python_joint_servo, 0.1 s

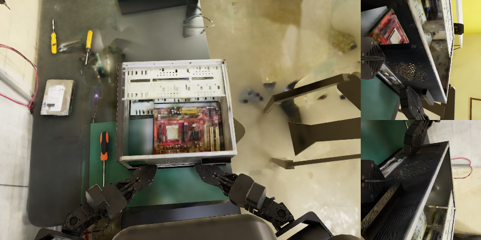R joints 56 -24 3 -131 -2 -4 30, 237 -72 76, 59 73 -35, 78 -63 -2, 0. L joints 49 25 1 -131 4 2 -37, 246 71 80, 54 -77 -35, -81 -58 1, 0. Camera 151 -4 817, 31 -4 -95, -11 -99 0
right.servo_j([0.969, -0.412, 0.058, -2.290, -0.035, -0.064, 0.525])
right.gripper.move(0.000)
left.servo_j([0.849, 0.438, 0.009, -2.290, 0.068, 0.043, -0.643])
left.gripper.move(0.000)

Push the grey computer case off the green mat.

right.servo_j([0.938, -0.409, 0.045, -2.294, -0.045, -0.044, 0.523])
right.gripper.move(0.001)
left.servo_j([0.829, 0.434, 0.003, -2.302, 0.058, 0.071, -0.629])
